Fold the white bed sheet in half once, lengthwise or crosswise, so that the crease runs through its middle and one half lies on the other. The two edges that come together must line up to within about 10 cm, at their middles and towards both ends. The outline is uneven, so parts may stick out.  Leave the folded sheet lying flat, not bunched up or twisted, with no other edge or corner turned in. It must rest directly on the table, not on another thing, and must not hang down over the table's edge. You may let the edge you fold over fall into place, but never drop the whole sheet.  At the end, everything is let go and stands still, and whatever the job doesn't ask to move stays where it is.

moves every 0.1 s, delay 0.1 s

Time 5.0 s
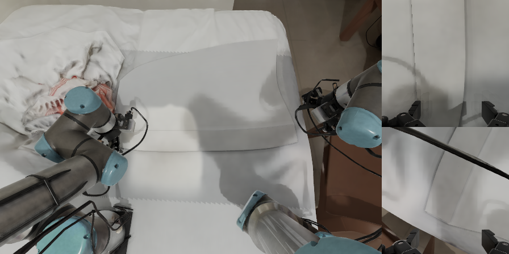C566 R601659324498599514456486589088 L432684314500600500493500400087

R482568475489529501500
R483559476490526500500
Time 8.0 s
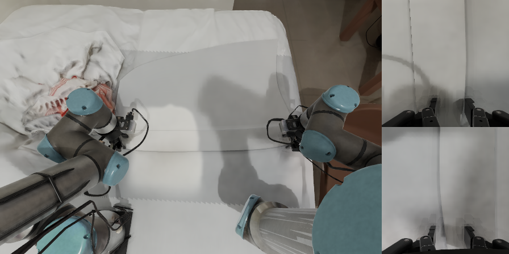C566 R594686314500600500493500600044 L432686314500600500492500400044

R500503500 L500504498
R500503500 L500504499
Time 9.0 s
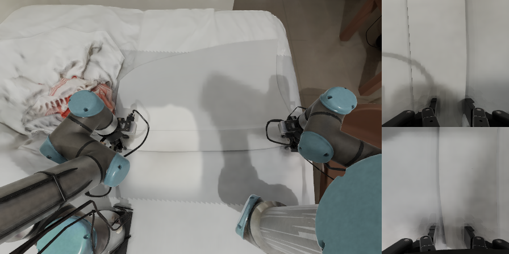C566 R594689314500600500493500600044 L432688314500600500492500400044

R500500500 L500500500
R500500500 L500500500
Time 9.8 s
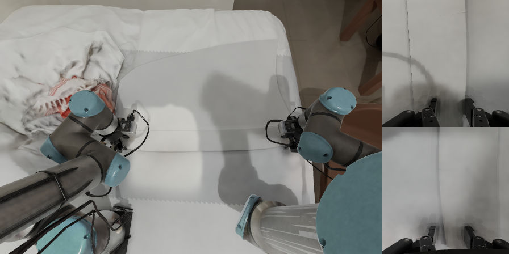C566 R594689314500600500493500600039 L432689314500600500492500400037

R500498500500500500467 L500499500500500500468
R500498501500500500478 L500499500500500500478
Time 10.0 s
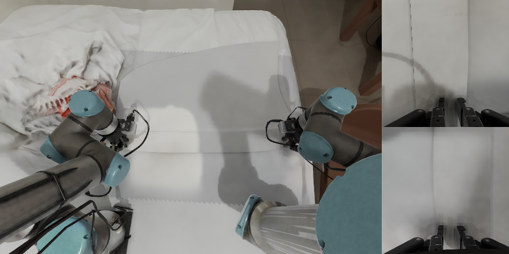C566 R594689314500600500493500600017 L432688314500600500492500400016

R500499501500500500488 L500499500500500500490
R500499501500500500492 L500500500500500500491
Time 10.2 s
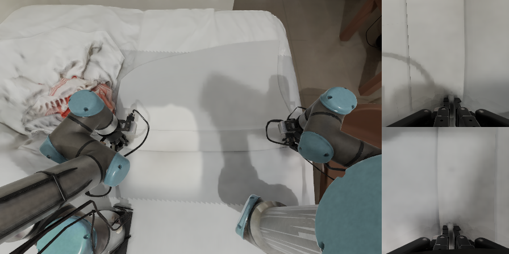C566 R594688314500600500493500600009 L432688314500600500492500400009

R500500501500500500492 L500500500500500500491
R500500501500500500492
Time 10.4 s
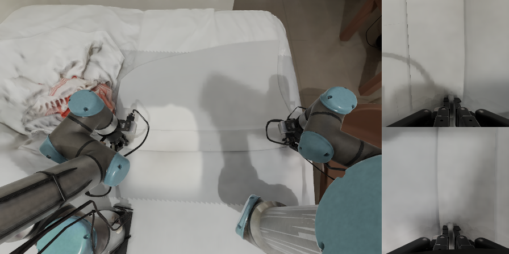C566 R594688314500600500493501600009 L432688314500600500492500400009

R500488502 L500492501500500499491
R500475503501500501492 L500484501500499497491
R500455510 L499470506500498495491
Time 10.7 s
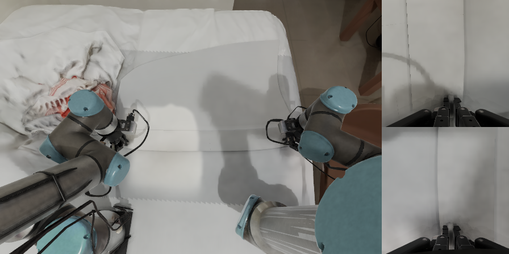C566 R594687314500600500493501600009 L432688314500600500492500400009

R499438517 L499459511500497492491
R498427529 L498451519501496491491
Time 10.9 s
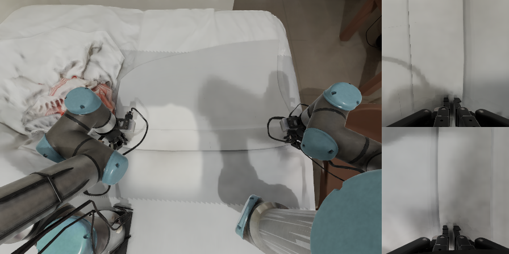C566 R594683315500600500493500600009 L432685315502600500493500400009

R497420540 L497446526501495491491
R497438533 L497458522500496493491
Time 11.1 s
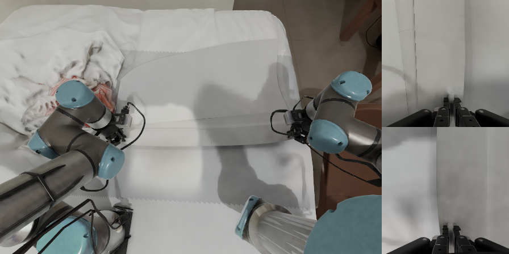C566 R594674318500600500493500600009 L432679317506600500494500400009

R496440542 L497459529500494494491
R495443550 L496459534500493495491
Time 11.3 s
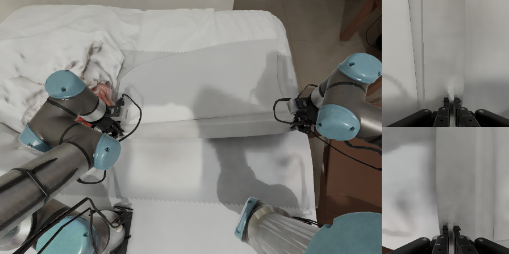C566 R594666323500600500493500600009 L432673320509600500496501400009

R494442562 L496455542500492496491
R493441570 L495453547499491496491
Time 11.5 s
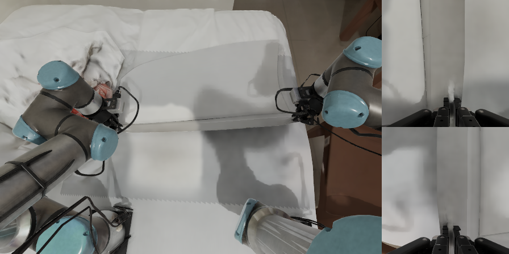C566 R594659329500600501493499600009 L432668324512599501499501400009

R494455556 L496463538499493497491
R494456559 L496461541499493498491
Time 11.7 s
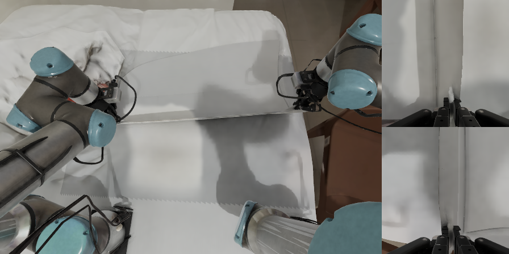C566 R593652337500600501493499600009 L432662329513599501502501400009

R494455561 L495458544499494499491
R494451568 L495452552500494500491
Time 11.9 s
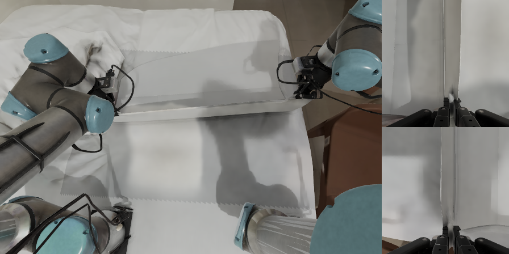C566 R592646344500600501493499600009 L431658334514599501505500400009

R494447574 L495446558500494500491
R495459557 L496458546500496501491
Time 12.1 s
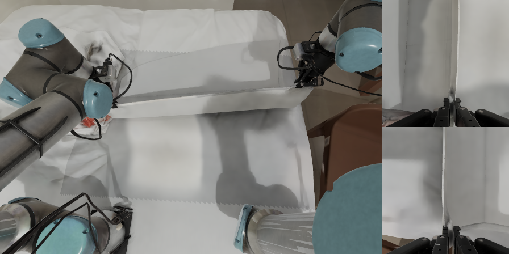C566 R592640352500600501493499600009 L431652340514599501508500400009

R495458557 L495457549500497501491
R494457557 L495456552
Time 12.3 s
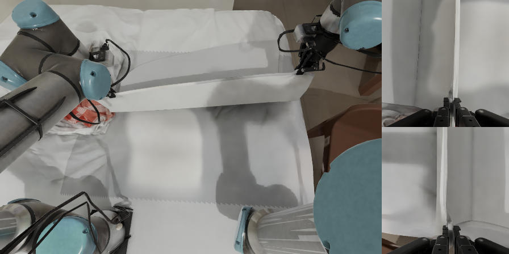C566 R591634360500600501493499600009 L430646346514599502510500400009

R495456556 L494456556
R495456555 L494457559500501500491
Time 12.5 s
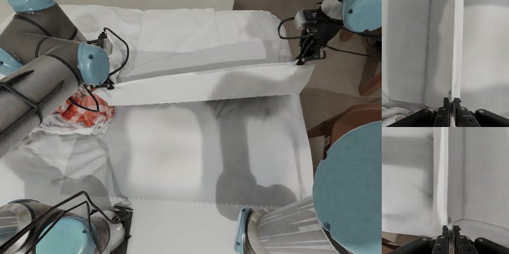C566 R591629367500600501493499600009 L430641352514599502511500401009

R496467541 L495468545
R497479527 L497479531
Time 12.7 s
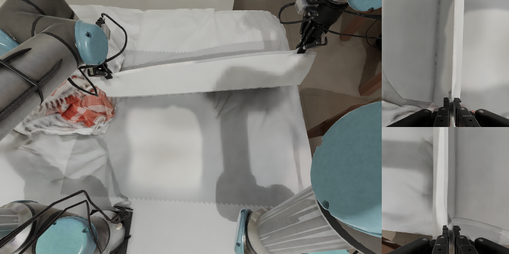C566 R590624374500600501493499600009 L429635359514599502511500401009

R499489515 L498489517
R499495507 L499495509
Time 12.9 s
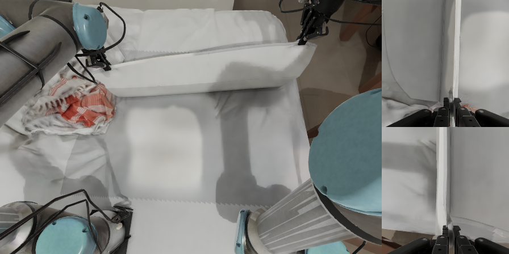C566 R590621377500600501493499600009 L429632364514599502510501400009

R500499503 L499499504
hold
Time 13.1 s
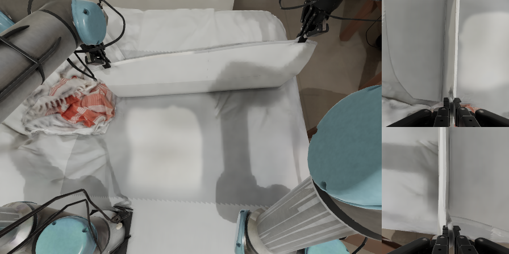C566 R590620379500600501493499600009 L429631365514599502510501400009

hold
hold
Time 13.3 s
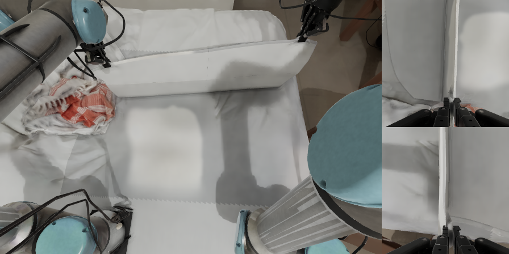C566 R590620379500600500493500600009 L429631365514599502510500400009

hold
R500499505 L500500505
